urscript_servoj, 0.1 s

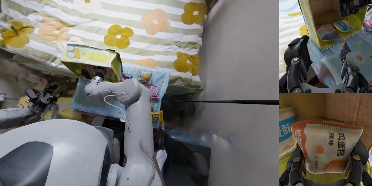R joints -8 -100 -41 -76 -70 34 71, 471 99 141, 90 12 -43, 42 6 90, 77. L joints 84 -17 -10 -84 35 4 80, 239 350 147, 84 -54 1, -54 -84 1, 55. Camera 215 -202 868, 14 3 -99, 19 -98 0
servoj([-0.1408, -1.7522, -0.7128, -1.3304, -1.2136, 0.5955, 1.2349]) # right
rq_move(93) # right
servoj([1.4642, -0.3002, -0.1767, -1.4629, 0.6155, 0.0774, 1.3978]) # left
rq_move(138) # left

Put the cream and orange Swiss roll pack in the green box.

servoj([-0.1530, -1.7554, -0.7158, -1.3126, -1.2154, 0.5953, 1.2255]) # right
rq_move(100) # right
